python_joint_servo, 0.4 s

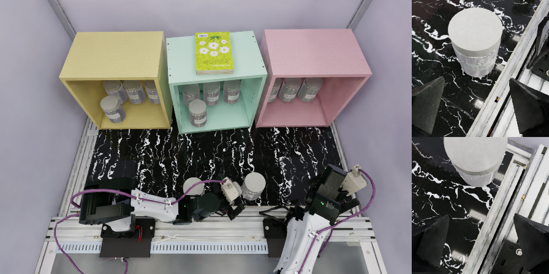R joints -31 22 28 -52 25 23, 101 -435 114, 31 -69 -66, -91 -42 0, 86. L joints -85 91 34 39 -23 -7, 106 -103 104, 48 -83 -29, -87 -50 -1, 86. Camera -144 4 974, 49 1 -87, 0 -100 -1
right.servo_j([-0.540, 0.384, 0.480, -0.916, 0.439, 0.410])
right.gripper.move(0.086)
left.servo_j([-1.479, 1.588, 0.589, 0.675, -0.405, -0.119])
left.gripper.move(0.086)

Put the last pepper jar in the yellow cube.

right.servo_j([-0.771, 0.575, 0.376, -0.488, 0.240, 0.206])
right.gripper.move(0.087)
left.servo_j([-1.416, 1.782, 0.691, 0.785, -0.338, -0.093])
left.gripper.move(0.087)
